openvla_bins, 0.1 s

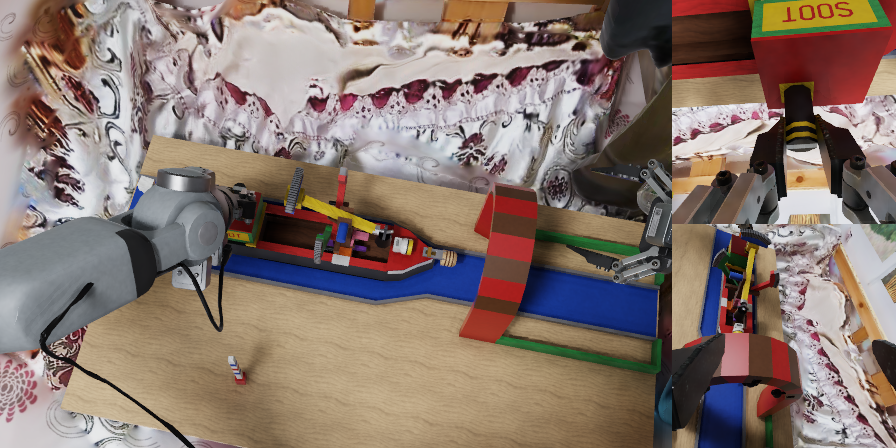R 281 -18 903, -72 -24 65, 28 -96 -5, 91. L -140 -45 1151, 12 -18 98, -98 -17 9, 19. Camera 1290, 0 -40 -92

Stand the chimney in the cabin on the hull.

128 128 128 128 128 128 232 129 128 129 128 130 133 0
